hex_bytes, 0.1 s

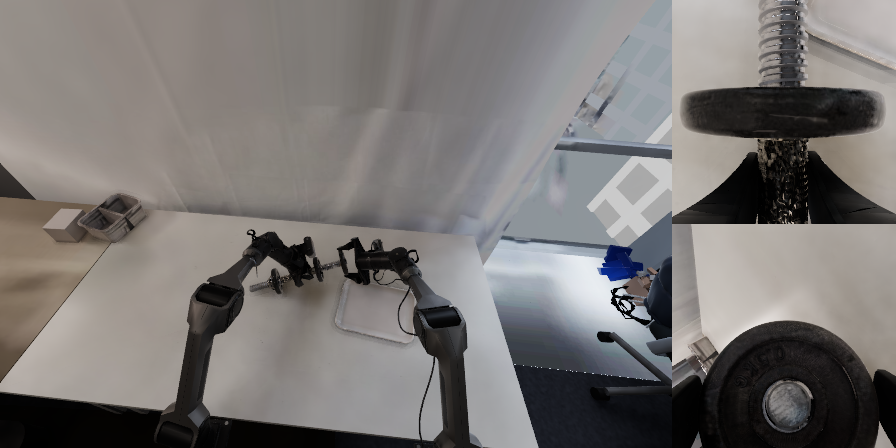R 52 837 599, -72 58 38, 28 75 -60, 93. L -75 872 572, 54 84 8, 20 -3 -98, 25. Camera 942, 2 73 68, 100 -2 0

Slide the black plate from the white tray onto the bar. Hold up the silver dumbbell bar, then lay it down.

7EA8008188008008007B5800800800800800800FFF
